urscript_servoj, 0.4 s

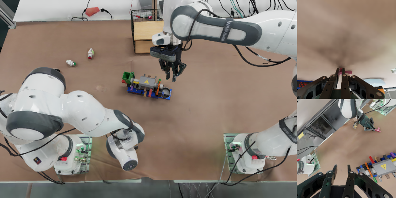R joints 7 23 47 -90 8 86 -86, 300 -64 344, -52 0 -85, 54 78 -33, 29. L joints -46 25 -42 -150 67 117 5, 120 244 19, 63 31 -71, -46 89 -1, 7. Camera -57 34 1055, 33 2 -94, -1 -100 -2
servoj([0.1267, 0.3929, 0.8200, -1.5709, 0.1316, 1.5007, -1.5022]) # right
rq_move(165) # right
servoj([-0.7978, 0.4399, -0.7332, -2.6112, 1.1617, 2.0350, 0.0805]) # left
rq_move(234) # left

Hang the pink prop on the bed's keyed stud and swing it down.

servoj([-0.7541, 0.2966, -0.8305, -2.6512, 1.0625, 2.0115, 0.2504]) # left
rq_move(255) # left
